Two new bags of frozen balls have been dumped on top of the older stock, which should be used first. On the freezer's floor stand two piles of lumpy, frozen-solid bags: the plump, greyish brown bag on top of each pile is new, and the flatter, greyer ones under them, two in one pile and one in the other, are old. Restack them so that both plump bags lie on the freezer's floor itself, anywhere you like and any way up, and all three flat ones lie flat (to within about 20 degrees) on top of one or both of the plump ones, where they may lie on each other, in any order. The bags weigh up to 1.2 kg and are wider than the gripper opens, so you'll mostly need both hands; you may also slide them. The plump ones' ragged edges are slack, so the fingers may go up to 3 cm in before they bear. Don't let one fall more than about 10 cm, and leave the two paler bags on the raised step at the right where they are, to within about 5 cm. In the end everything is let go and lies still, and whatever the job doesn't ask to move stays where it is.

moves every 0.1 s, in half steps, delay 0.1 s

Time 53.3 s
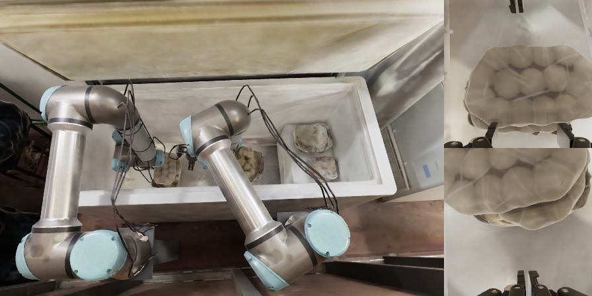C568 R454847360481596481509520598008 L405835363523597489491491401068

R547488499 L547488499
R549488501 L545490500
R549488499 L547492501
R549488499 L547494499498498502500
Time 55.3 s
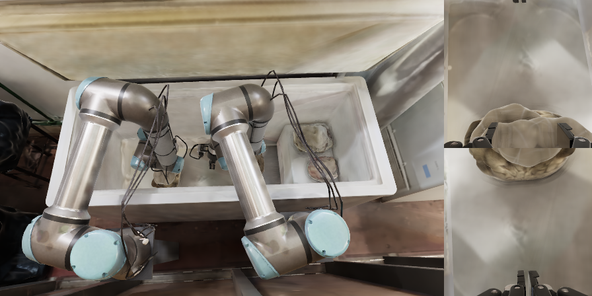C568 R482841360483597483506519598008 L432832362520597487494488401068

R549488499 L547500497
R549488499 L547500497
R549488499 L547500497498498502500
R547488499 L545500496
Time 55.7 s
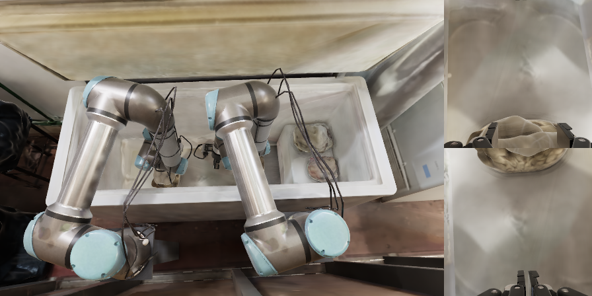C568 R488839360483597483506519598008 L438832362520597487495488401068

R549488499 L545500496
R549488499 L545500498
R549488499502498498500 L547498499
R549488499 L549498499
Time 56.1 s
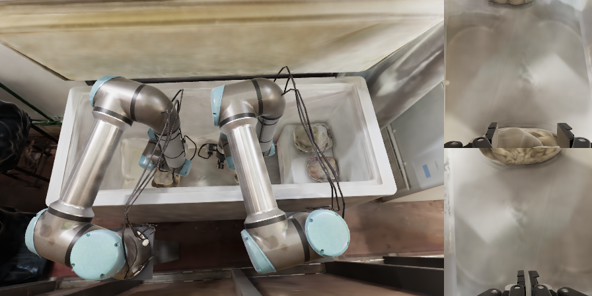C568 R494838360484597483506518598008 L443832361519597486495487401068

R549488499 L549498499500498502500
R549490499 L547498501
R549490499 L547498501
R549490499 L547498501
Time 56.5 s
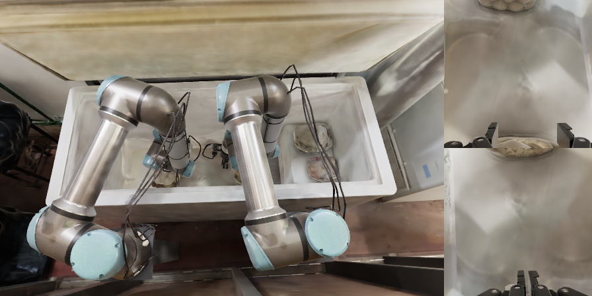C568 R500837359484597483505518598008 L448832361519597486496487401068

R549488499 L549498501500498502500
R549488499 L549498501
R549488499 L549498501
R547488499502498498500 L547498499
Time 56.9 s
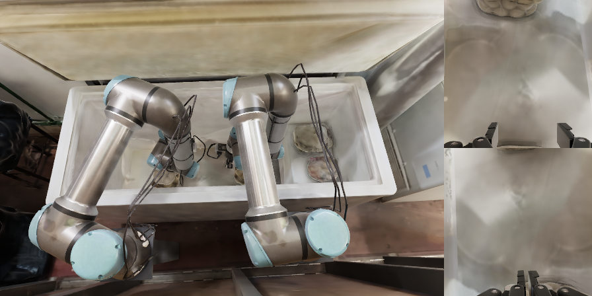C568 R505836359484597483505518598008 L454832361518597486497486401068

R549490499 L547498499498498500500
R549490499 L547498499
R549490499 L549498499
R551490499 L549498499498498502500
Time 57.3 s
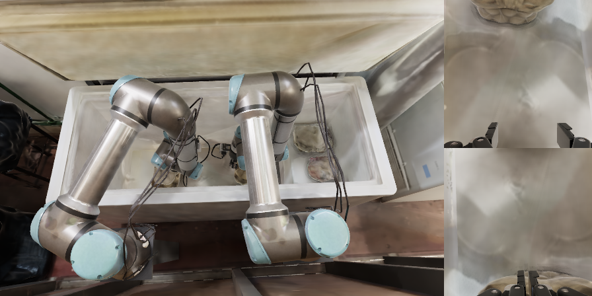C568 R511835359485598484504517598008 L459832360518597486497486401068

R551492499 L551498499
R549492499 L549498499
R549492499 L549498499
R549492499 L547498499
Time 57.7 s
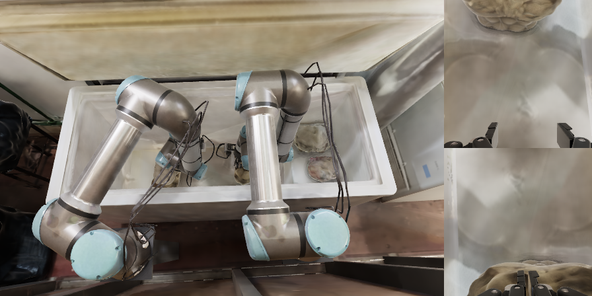C568 R517834359485598484504517599008 L465831360518597485498485401068

R549492497500498498500 L549498499
R549492497 L549498499500498502500
R549492497 L549498499
R549492499 L547498501
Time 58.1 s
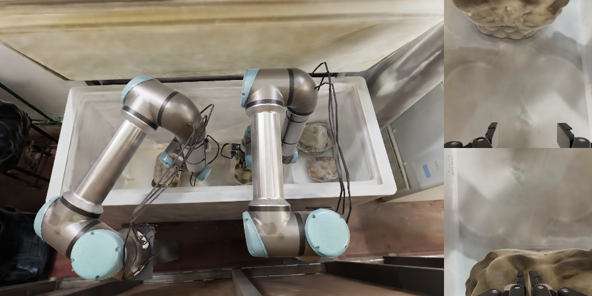C568 R523833359485598484504516599008 L470831360517597485498485401068

R549492499 L547498501
R549494499 L547498501498498502500
R549494499 L549498499
R549494497502498500500 L549498499
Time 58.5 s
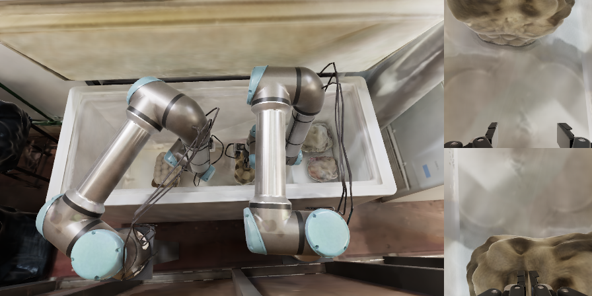C568 R528832359486598484504516599008 L476831360517597485499484401068

R551492498 L551498499
R549492499 L549498499
R549492499 L549498499
R549492499 L549498499498498502500
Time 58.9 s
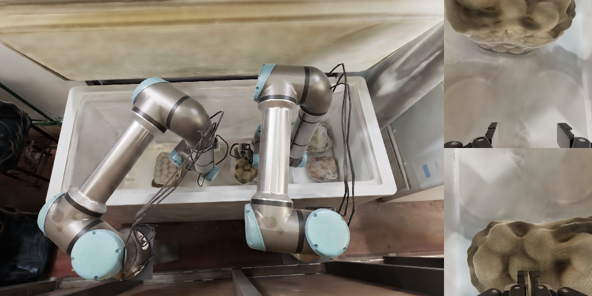C568 R534832359486598485503516599008 L481831360516597484500484401068

R549492499 L549498499
R549492497500498498500 L549498499
R551492498 L549498499
R549494497 L547498499
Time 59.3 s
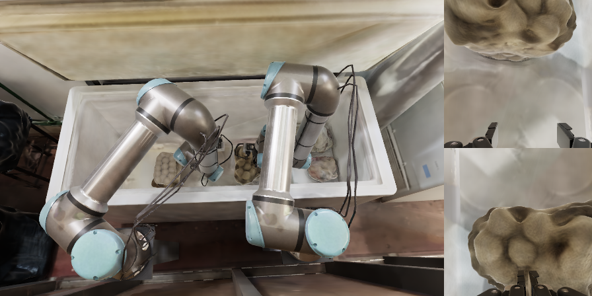C568 R541831359486598485503515599008 L487831359516597483501483401068

R549494497 L549498499
R549494499 L549498497500498500500
R549492499 L549498497
R547492499 L547498497498498502500
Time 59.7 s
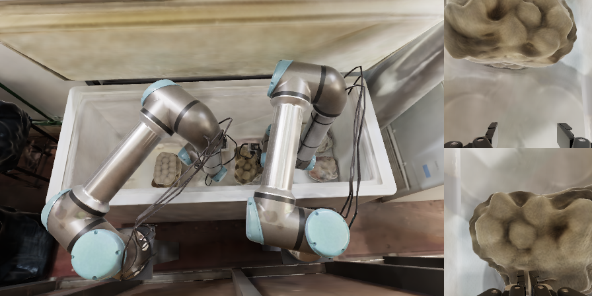C568 R547830359486598485502515599008 L493831359515597483501483401068

R545492498502498498500 L545498498
R541494498 L543498498
R537494497 L539498499
R535494498 L535498498
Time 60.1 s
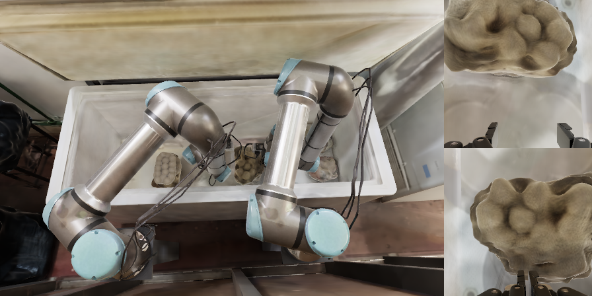C568 R552830359487598486502515599008 L498830359515597482502482402068

R531494498 L533498500
R529496497 L531498500
R527496499 L527500499
R525496499 L525500499500498500500
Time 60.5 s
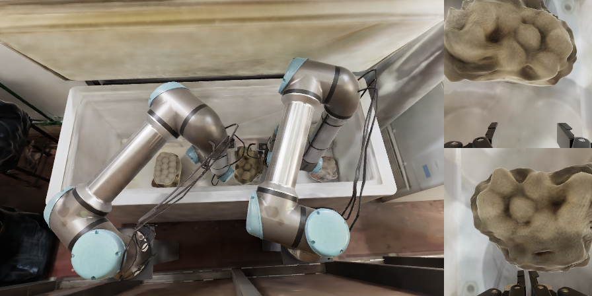C568 R555829359487598486501514599008 L501830359515597482502482402068

R523496498 L523500498
R521496498 L521500498
R517496497 L518500499
R516496499 L516500499
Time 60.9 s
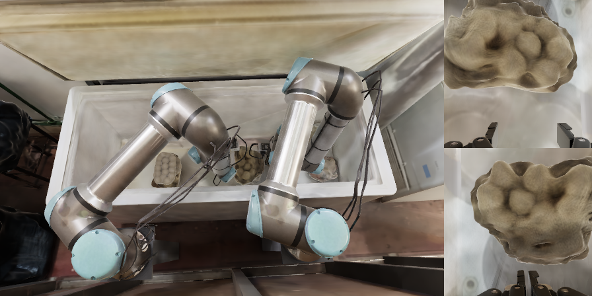C568 R558829359487598486501514599008 L504830359515597482502482402068

R514496499 L514500499
R513496498 L513502498
R511498498 L513502498
R511498498 L511502498
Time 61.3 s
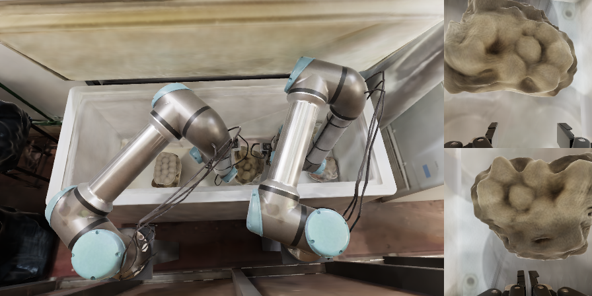C568 R560829359487598486501514599008 L505830359515597482503482402068

R509498498 L511502498
R509498498 L509502498
R509498498 L509502498
R509498498 L509502498
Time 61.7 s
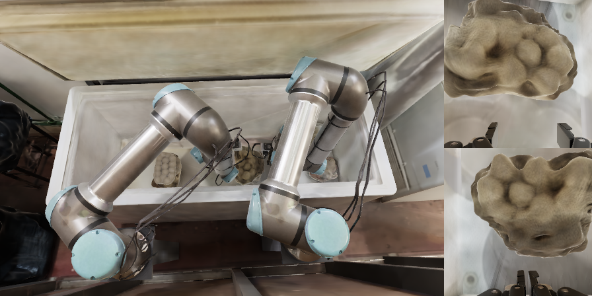C568 R561829359487598486501514599008 L507830359515597483503482402068

R509498498 L509502498498500502500
R509496498 L509502498
R509496498 L509502498
R509496498 L509502498
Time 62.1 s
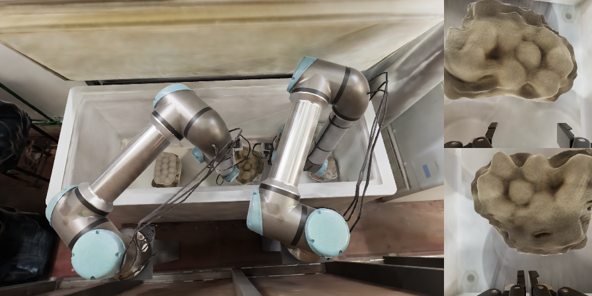C568 R562829359487598486501514599008 L507830359514597482503481402068

R509498498 L509502498
R507498497 L507502497
R505498497 L507502497
R505498497 L504502499
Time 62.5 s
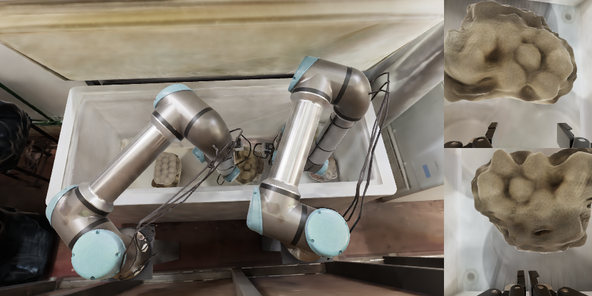C568 R562829359487598486501514599008 L508830359514597482503481402068

R503498496
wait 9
R498512502 L500510500
R498524502 L502522500
R498536502 L502534498
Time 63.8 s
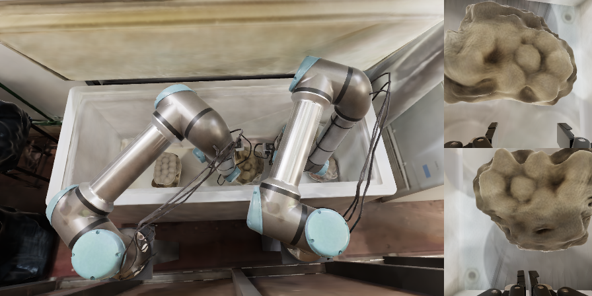C568 R563829359487598486501514599008 L509831359514597481503481402068

R496546499 L504540499
R496550499 L504544499
R496548497 L504542501
R496548497 L504544501
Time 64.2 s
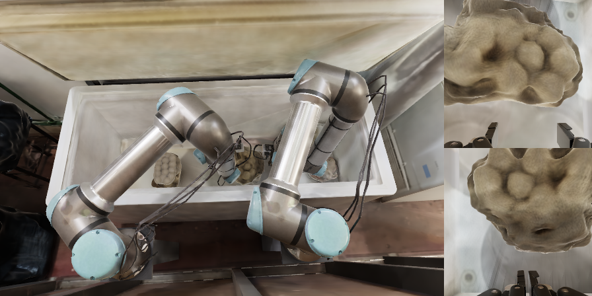C568 R563833359487598486501514599008 L509835358514597481503481402068

R496548497500498500500 L504544501
R496550497 L504546501
R496550499 L504546499500498500500
R496552499 L504548499
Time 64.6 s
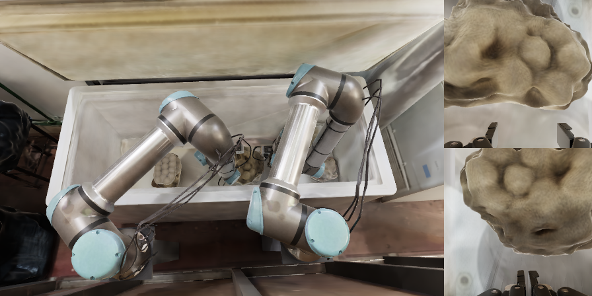C568 R562839358487598486501514599008 L509840358514597481503481402068

R496548499 L504544499
R496548497 L506544499
R496548497 L506546501
R496540497 L506536501
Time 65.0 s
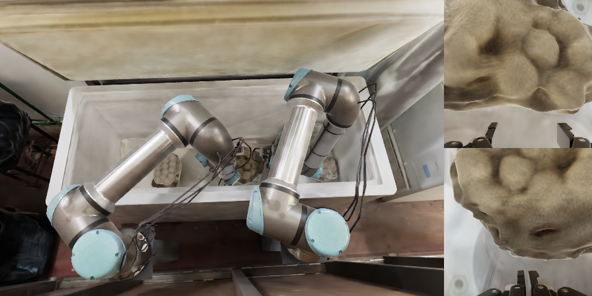C568 R562844359487598486501514599008 L510846358514597481503481402068

R494536497 L506534501
R494534499 L506530501
R492526499 L510522500
R488518498 L512516500
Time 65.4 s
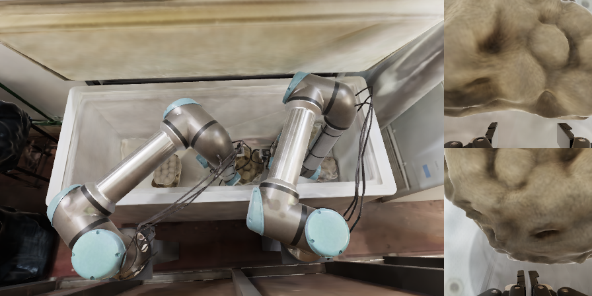C568 R561849358487598486501514599008 L510850358514597482504481402068

R486510499 L516508501
R484506499 L518504501
R484504499 L520502502
R482504499 L522500502
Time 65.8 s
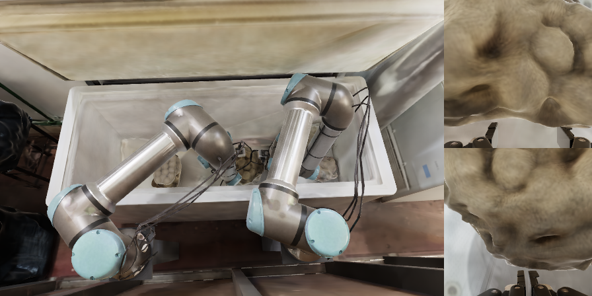C568 R560850358487598486501514599008 L512852358514597482504481402068

R482504497 L524496502
R483504495 L524494502
R485504493 L522492504
R485504493 L522490504
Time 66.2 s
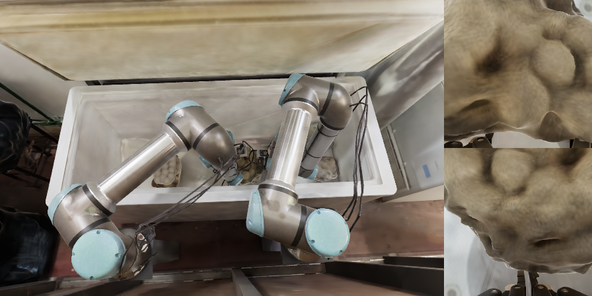C568 R559850359488598486501514599007 L514852358514597481504481402068

R487502492 L522490504
R487502492 L519490506
R489498492 L519484506
R489492494 L519478506
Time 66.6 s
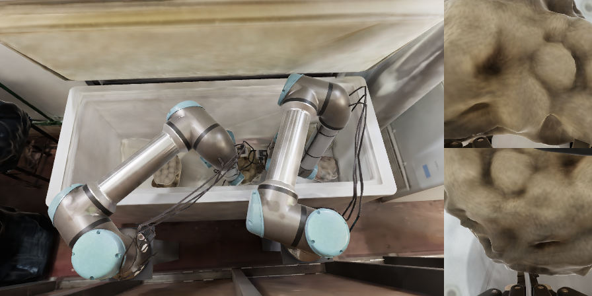C568 R558850359488598486501514599007 L514852358513597481504480402068

R489480494 L519466506
R491470494 L519456508
R491466496 L521452508
R491472496 L521460508
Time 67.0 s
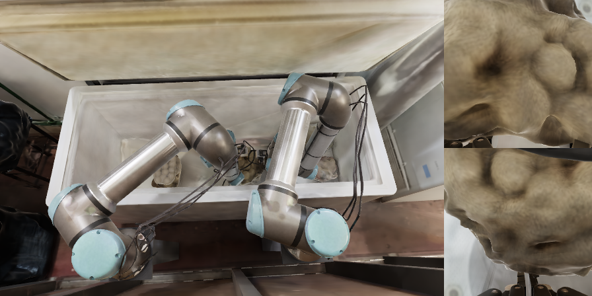C568 R558848358488598486501514599007 L514850358513597481504480402068

R491482496 L519468508
R491490496 L519476508
R491494496 L519482508
R491498496 L519484508
